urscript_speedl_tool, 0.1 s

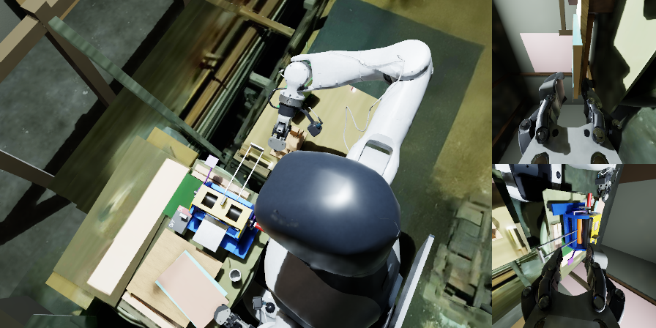R 107 1052 401, -21 64 -74, -30 -77 -57, 43. L -93 1260 -132, -81 0 58, 1 100 0, 29. Camera 1337, 0 95 31, 100 0 0

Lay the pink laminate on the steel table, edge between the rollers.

speedl(in_tool([0.000, 0.000, 0.000, 0.00, 0.00, 0.00]), a=5) # right
rq_move(162) # right
speedl(in_tool([-0.004, 0.003, -0.009, 0.00, 0.00, 0.00]), a=5) # left
rq_move(255) # left
